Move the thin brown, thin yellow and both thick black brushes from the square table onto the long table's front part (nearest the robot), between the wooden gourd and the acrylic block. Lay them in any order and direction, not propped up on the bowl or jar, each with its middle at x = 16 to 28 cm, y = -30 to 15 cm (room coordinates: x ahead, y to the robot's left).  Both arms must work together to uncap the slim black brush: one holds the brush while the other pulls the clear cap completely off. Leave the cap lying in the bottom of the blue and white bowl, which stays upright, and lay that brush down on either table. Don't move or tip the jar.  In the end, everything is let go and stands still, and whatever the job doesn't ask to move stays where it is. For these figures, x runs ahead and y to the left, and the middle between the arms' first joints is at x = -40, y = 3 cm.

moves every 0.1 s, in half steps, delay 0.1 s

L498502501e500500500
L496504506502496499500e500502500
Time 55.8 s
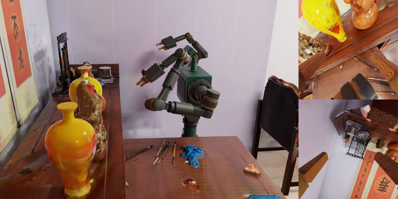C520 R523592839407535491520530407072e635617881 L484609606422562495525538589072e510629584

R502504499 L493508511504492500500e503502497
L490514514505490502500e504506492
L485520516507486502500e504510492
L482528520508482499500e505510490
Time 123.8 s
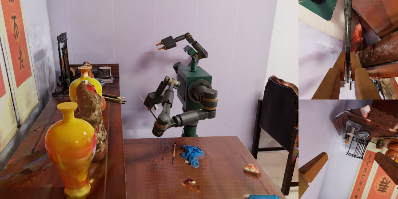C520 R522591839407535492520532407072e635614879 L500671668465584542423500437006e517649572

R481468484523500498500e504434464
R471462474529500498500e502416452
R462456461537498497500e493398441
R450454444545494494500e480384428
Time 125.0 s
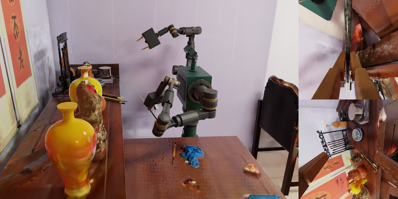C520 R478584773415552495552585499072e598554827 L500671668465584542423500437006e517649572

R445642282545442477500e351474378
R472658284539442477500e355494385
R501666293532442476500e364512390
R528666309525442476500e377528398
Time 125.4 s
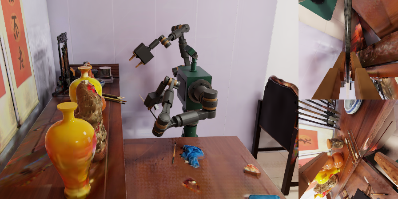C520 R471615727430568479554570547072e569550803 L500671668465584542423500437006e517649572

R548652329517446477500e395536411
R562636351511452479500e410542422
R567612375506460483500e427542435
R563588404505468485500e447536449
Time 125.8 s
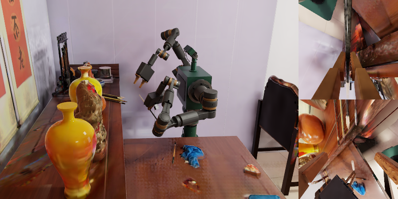C520 R483644695452580464542557570072e550557786 L500671668465584542423500437006e517649572

R550562433502476489500e463528464
R529536464500486494500e480516480
R510514488e493506494
hold
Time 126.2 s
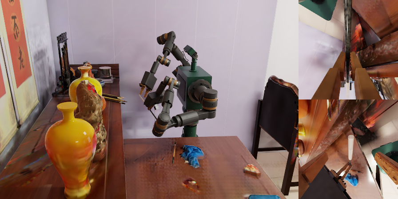C520 R490652686460583460536554576072e544562780 L500671668465584542423500437006e517649572

hold
hold
hold
R494506496500500500460
R486514492500500500460
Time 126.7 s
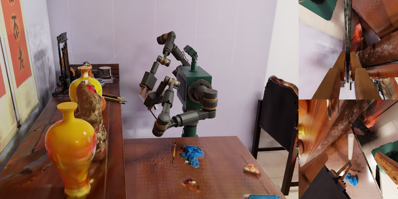C520 R489652685460582459536555576063e543562779 L500671668465584542423500437006e517649572

R484518491500500500467
R485520493500500500478
R490518495500500500490
R495514498
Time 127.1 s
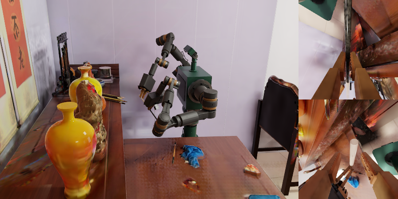C520 R486656684461582459536555575030e541564778 L500671668465584542423500437006e517649572

R497508499
R498506501
R500504500500500500470
R500502500500500500470
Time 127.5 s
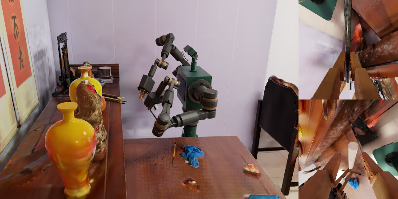C520 R486657683461582459536555576021e541565777 L500671668465584542423500437006e517649572

R500500500500500500479
R500500500500500500491
R500500500500502500492
R500500500500502500492
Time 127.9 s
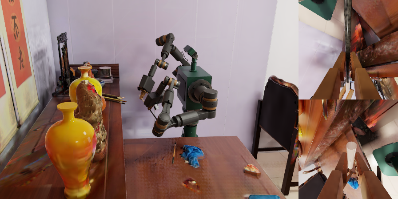C520 R486658683461582460537555575009e541565777 L500671668465584542423500436006e517649572

R499498503
R494494507
R491490510
R490488512
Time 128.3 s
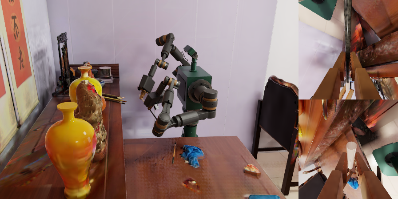C520 R486657684461582459536555576009e540564778 L500670669465583543423501436006e517649572

R482484521
R476478528
R471472532
R469468537
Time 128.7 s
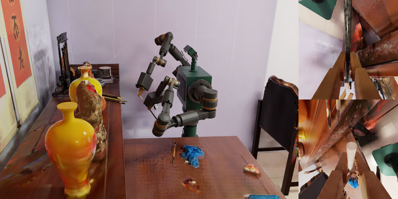C520 R481652689461582459536555575009e538563783 L500671669465583543423500436006e517649572

R472472534
R476476526
R488488513
R497496503
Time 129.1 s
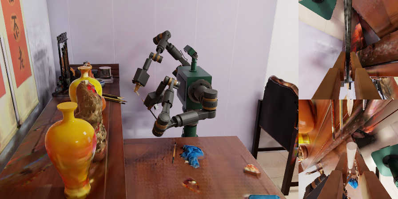C520 R476648695460582460537555575009e535562790 L500671668465583543423500436006e517649572

hold
hold
R479490506497502499492e486504509
R422464525491512499492e462512529
R347438560485526499492e435522554
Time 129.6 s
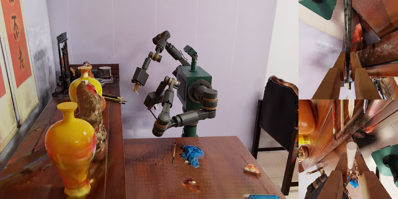C520 R469645697459581459539556573009e530564794 L500671668465583543423500436006e517649572

R287430610482538498492e414534574
R255446669483546495492e405548588
R250476724485554495492e408560598
R359498644492534496492e449538557
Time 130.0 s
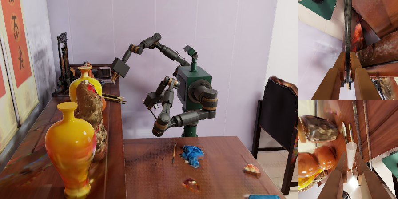C520 R420633731448578465560563549009e514571809 L500671668465583543423500436006e517649572

R382518659495532493492e456540555
R361532718497540491492e448554568
R372544732499542492492e453554570
R434532644500526494492e475534543
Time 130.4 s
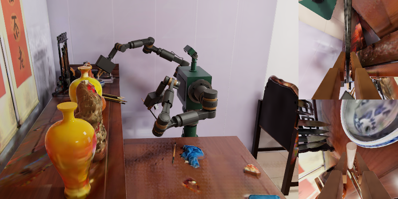C520 R395639772444580479574560530009e505580821 L500671668465583543423500436006e517649572

R478516555499510496492e491514516
R495502510
hold
hold
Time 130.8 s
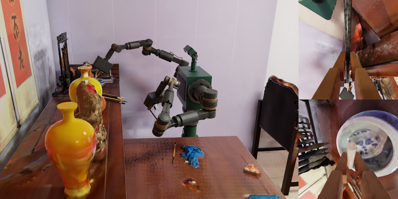C520 R392641779445581481576559527009e502584825 L500671668465583543423500436006e517650571

hold
L492520484492498496495e504502494
L477572444476498487495e518512479
L470628396461498474495e534526460
L482664358452498462495e545532449
L505668345454498457495e549532448
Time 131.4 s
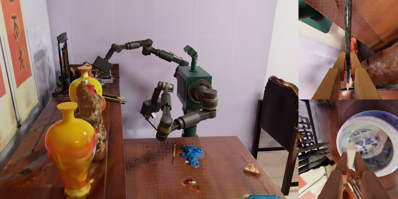C520 R392641779445581481576559527009e502584825 L495695649480596519423497437006e522653566

L525642359462500461495e545528456
L525590406477500472495e530518472
L511534462491500488495e513508489
L504508492
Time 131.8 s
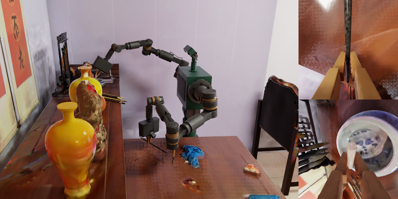C520 R392641779445581481576559527009e502584825 L499715628501600500422501437006e529657559

hold
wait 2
R499510498 L500506500
R499520496 L500512500
R498524494 L500514500
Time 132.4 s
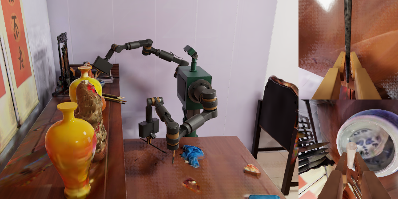C520 R392643778444581481576559527009e502584825 L499716628501600500422501437006e529658559

R499526496 L500516500
R499524496 L500516500
R499524496 L500516500
R499524496 L500516500
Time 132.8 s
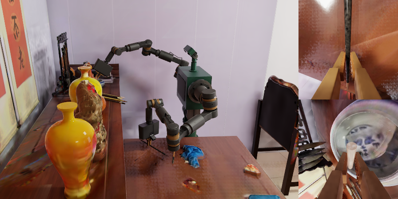C520 R392648776445581480576559527009e501585824 L499719628501600500422501437006e530660559

R499524496 L502516499
R499522498 L502514499
R500518500 L500510500e500492496
R501512502 L500508500e500488496
